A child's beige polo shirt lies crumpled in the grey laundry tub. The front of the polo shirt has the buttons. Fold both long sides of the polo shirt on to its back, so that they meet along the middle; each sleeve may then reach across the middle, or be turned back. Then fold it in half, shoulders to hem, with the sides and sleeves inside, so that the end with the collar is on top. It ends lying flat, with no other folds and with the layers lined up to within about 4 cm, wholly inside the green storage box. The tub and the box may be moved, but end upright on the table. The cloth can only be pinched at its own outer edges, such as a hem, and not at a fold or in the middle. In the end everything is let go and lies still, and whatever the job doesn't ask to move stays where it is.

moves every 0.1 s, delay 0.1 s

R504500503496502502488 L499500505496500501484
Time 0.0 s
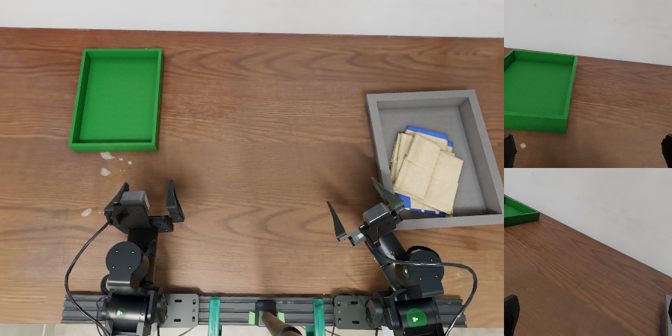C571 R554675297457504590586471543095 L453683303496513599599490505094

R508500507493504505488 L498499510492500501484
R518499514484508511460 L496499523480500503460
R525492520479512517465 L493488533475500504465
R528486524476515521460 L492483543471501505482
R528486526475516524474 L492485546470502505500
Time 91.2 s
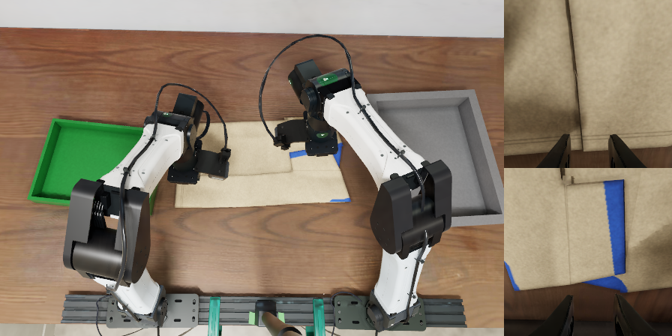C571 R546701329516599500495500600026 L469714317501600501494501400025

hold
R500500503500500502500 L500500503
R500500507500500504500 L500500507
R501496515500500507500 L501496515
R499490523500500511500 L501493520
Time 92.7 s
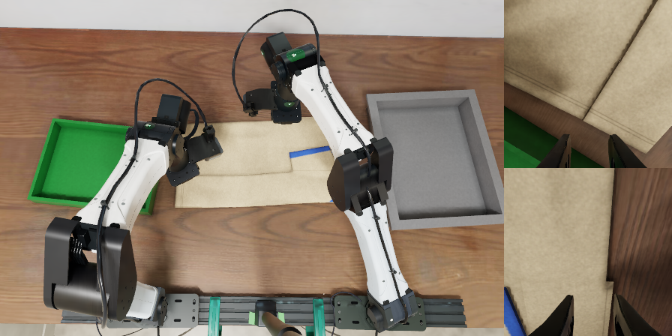C571 R524710356496600509494491599026 L466705317503598521556515418025

R490491502502501502500 L490500477507455488500
R491492500 L491502478506455487500
R491492501 L491504477506456486500
R491493499 L491506478506456485500
R493495499 L491507478506457485500
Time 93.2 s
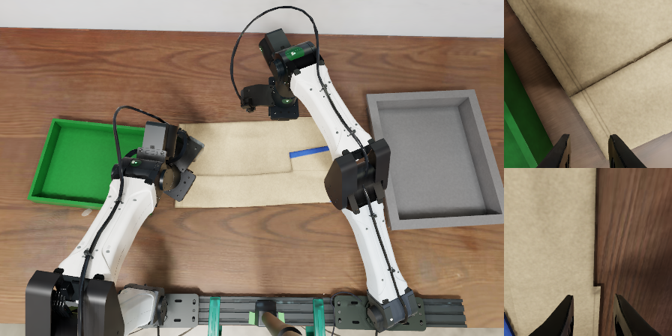C571 R522708357495599511494489599026 L463705311504594534591511460025

R495497499 L491507479505459484500
L491507481503466487500
L493506485502474489500
L495505490501483493500
L496504492500490496500
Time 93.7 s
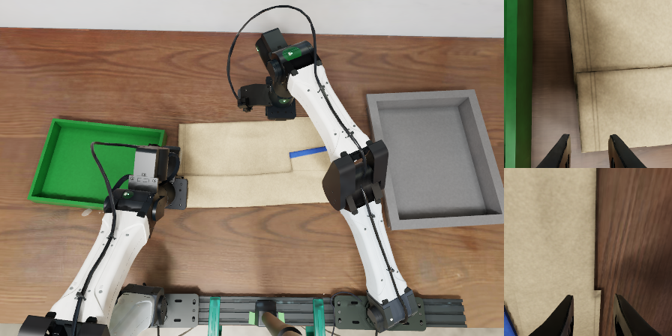C571 R521708356494599511495489599026 L461707306505591542600497496025

L497504493500494499500
L497504493500496500500
L497504493
L497504493
L498503495
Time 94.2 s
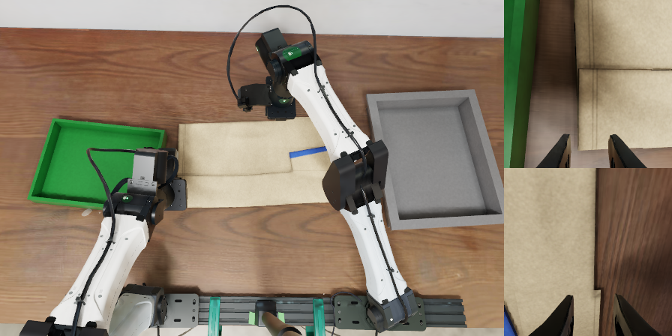C571 R521708356494599511495489599026 L461707305505591542600494501025

L499501497
L499501499
hold
hold
hold
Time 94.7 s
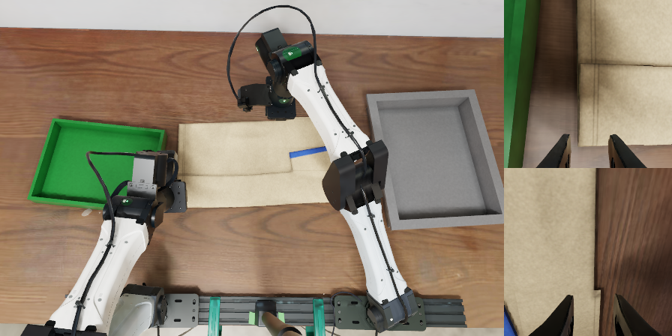C571 R521708356494599511495489599026 L460708305504591542600494502025

hold
hold
hold
hold
R499511500499500500500 L500510505500502500500
R498520500497500499500 L500518509
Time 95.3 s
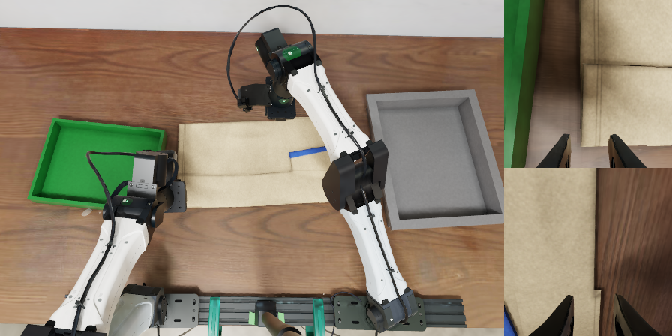C571 R521708356494599511495489599026 L460708306504590544600495502025

R499526498496500498500 L501524507497504500500
R499523498496500498500 L500519500496504500500
R499517498 L501515501497503500500
R497513500 L501513503498503499500
R497513499 L501515503497503499500
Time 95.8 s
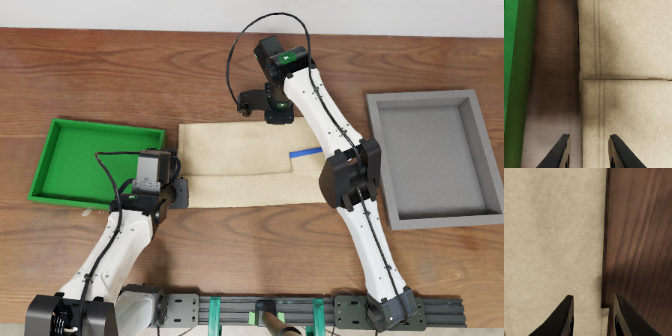C571 R521715357495600508495492600026 L460714309503590544600496501025

R499515496497500499500 L502514501497503499500
R500512496 L502512501498502499500
R499512499 L502512501498502499500
R499512499 L502513500497502499500
R499512499 L502513500497502499500
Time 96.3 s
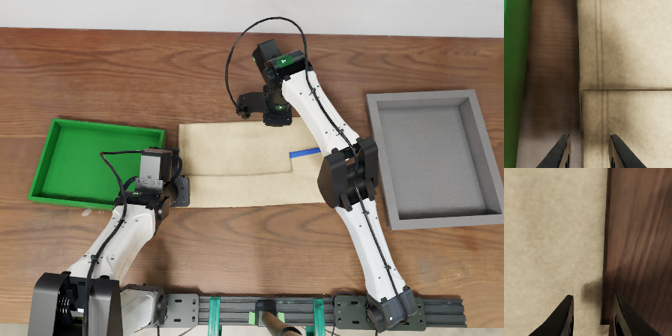C571 R520718356496600507494493600026 L460718311503590544600496500025

R500512497 L502510499498502499500
R500512496 L502506498498502499500
R501511495 L502505498498502499500
R500508496 L502504498498502498500
R501508496 L502504498498502498500
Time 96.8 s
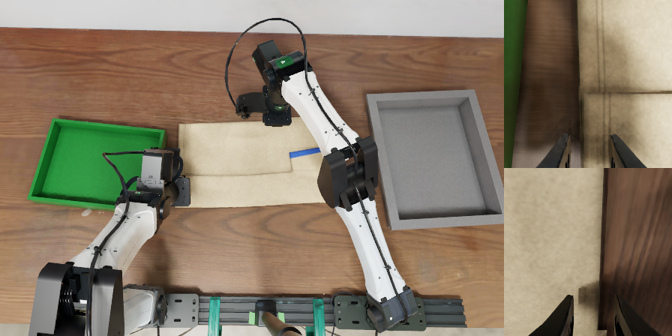C571 R520719357496600507494493600026 L460719311503590544600496500025

R500508496 L502504498498502499500
R500506497 L502503498
R500504498 L501502499
R500503499
hold
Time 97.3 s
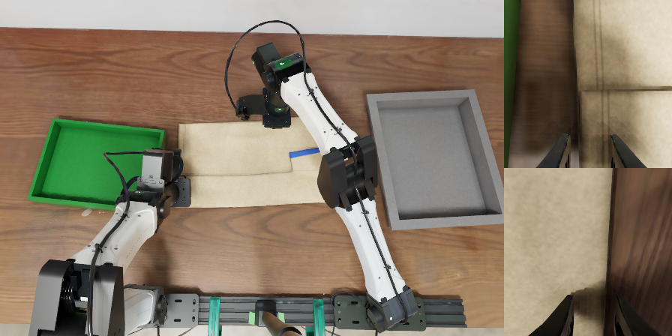C571 R520722356496600506495494600026 L461720311504591542600496499025

hold
hold
hold
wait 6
R500500500501500500474 L500500501500500500474
R500500500501500500474 L500500501500500500474
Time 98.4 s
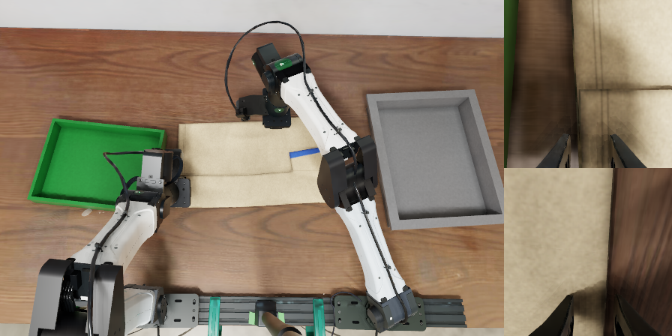C571 R520722356496600506495494600011 L461720310505591542600496498012

R501499499500500500490 L500499501500500500488
R501499498500500499490 L500499501500500500488
R501499499500500499490 L500498501500500500488
R501499499
L500498501
L500498502
L500498502
L501498502
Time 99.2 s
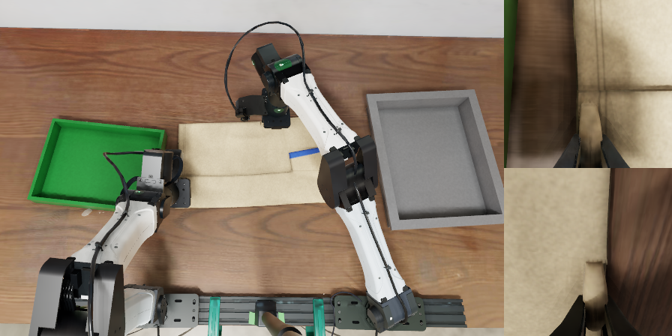C571 R520722356496600506495494600011 L461720310505591541600496498012

L501498502
L501499502
L501499502
L501499502
L501499502
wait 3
R500493500
R500487499
R500472497501499500490
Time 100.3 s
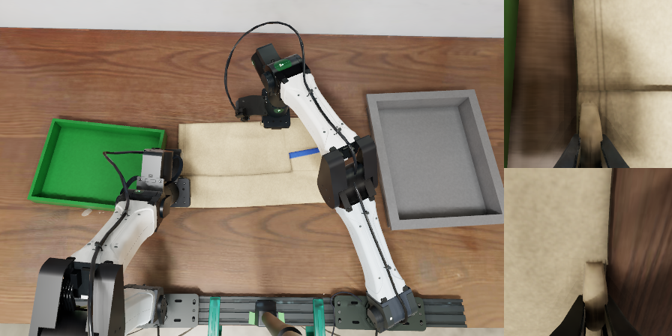C571 R520722355497600504495496600011 L461720310505591541600496498012

R499457499503498501490
R496444497512498502490
R495439495519497503490
R497439480523498501490
R499440473526498501490
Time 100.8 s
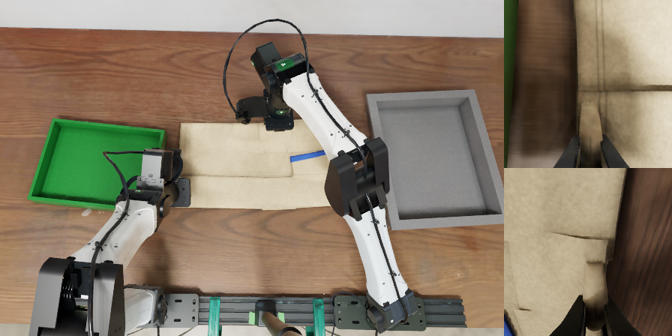C571 R520709349497599514492485599011 L461720310505591541600496498012

R502455464528500500490
R505468460528501500490
R507484458530502499490
R508493460531503499490
R510505463530504498490
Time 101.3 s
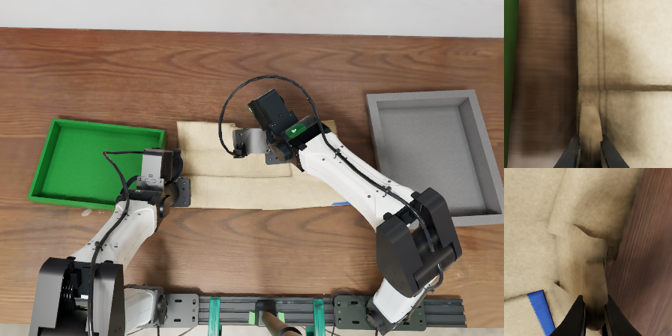C571 R519700331493585553489447584011 L461720311505591541600496498012

R510513468528505498490
R511519477521506498490
R511521483516507497490
R508512494511507499490
R505508499508506499490
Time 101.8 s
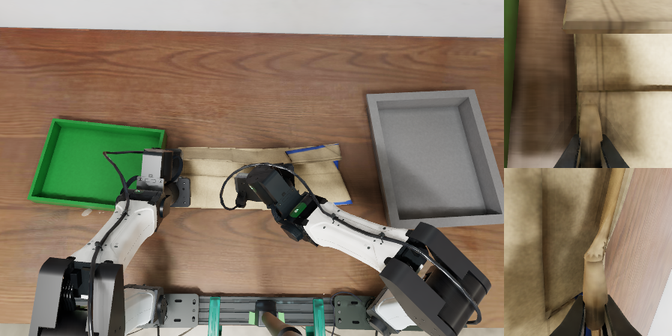C571 R520710319495567574489426567011 L461720311505591541600496498012

R504504503505504499490
R502502504503503499490
R501499505502502500490
R499498505
R498498505
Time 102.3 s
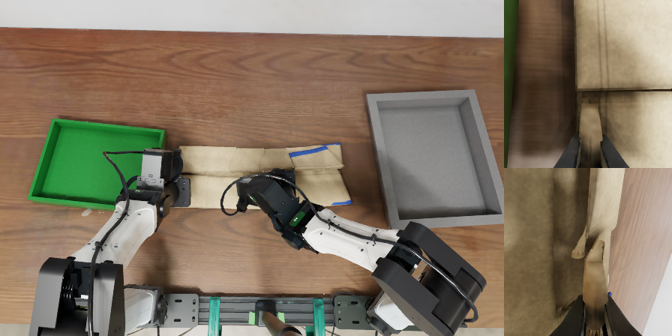C571 R522711319497565576490425565011 L461720311505591541600496498012

R499498505
R499498504
R498498504
R498498503
R498497503
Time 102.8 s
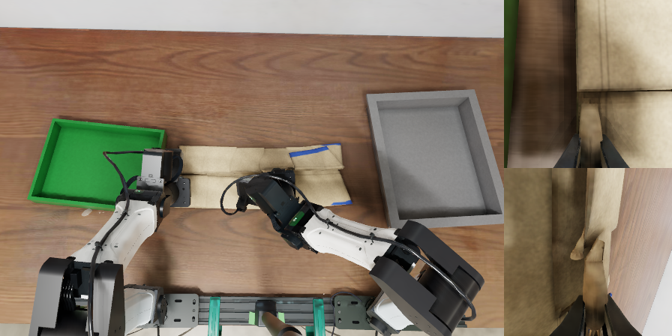C571 R522712319498565576490424565011 L461720311505591541600496498012

R498496503
R498496503
R498496503
R498496503
R498497502
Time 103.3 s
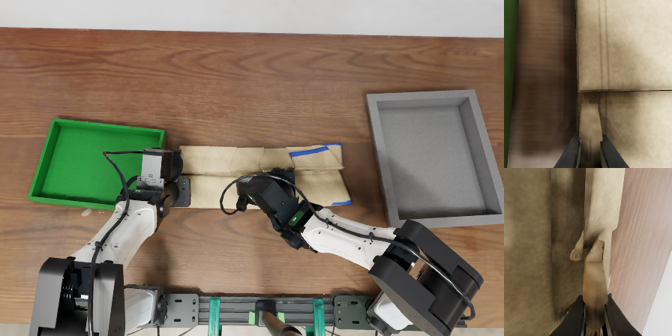C571 R522712319498565576491424564011 L461720311505591541600496498012

R499498501
hold
hold
hold
R499499500500500500516
R499499500500500500516
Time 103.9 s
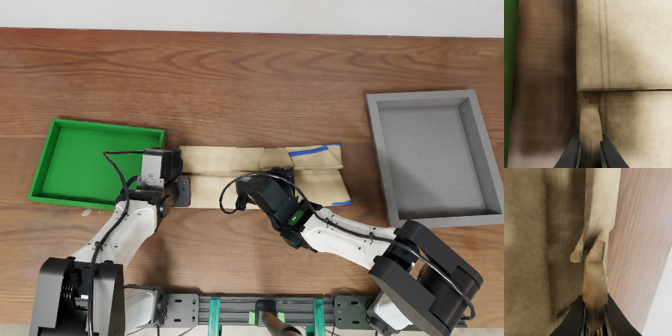C571 R521711320498564577491424564014 L461720311505591541600496498012

R500499500500500500512
hold
hold
hold
hold
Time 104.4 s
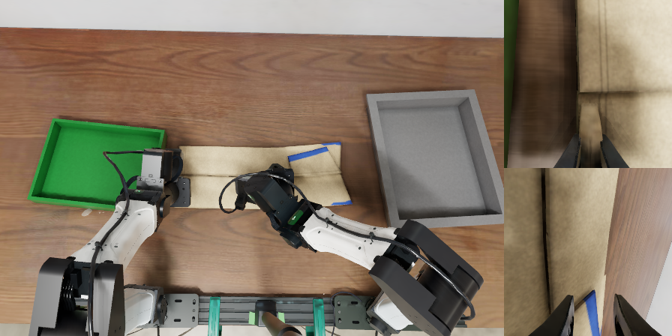C571 R521711320498564577491423564026 L461720311505591541600496498012

hold
R501501498495500500500
R501501496490500500500
R497498494479500502500
R493495493471501504500
